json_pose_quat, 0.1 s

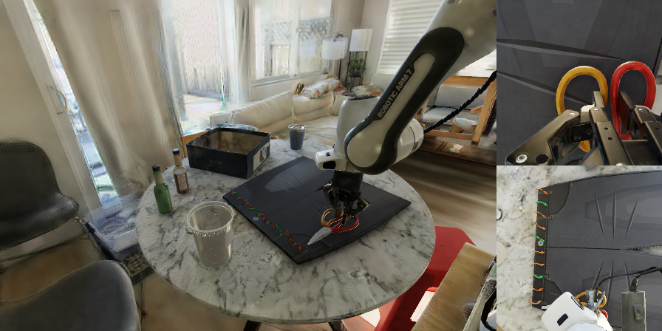R 397 -28 52, -1 0 -100, -100 1 1, 22. Camera 112 516 515, 72 -53 -45, -61 -79 -3
{"arm": {"position": [0.397, -0.028, 0.052], "rotation": [0.005, 0.705, -0.710, -0.004], "gripper": 0.022}}

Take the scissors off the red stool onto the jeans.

{"arm": {"position": [0.409, -0.030, 0.041], "rotation": [-0.001, 0.706, -0.708, 0.000], "gripper": 0.000}}
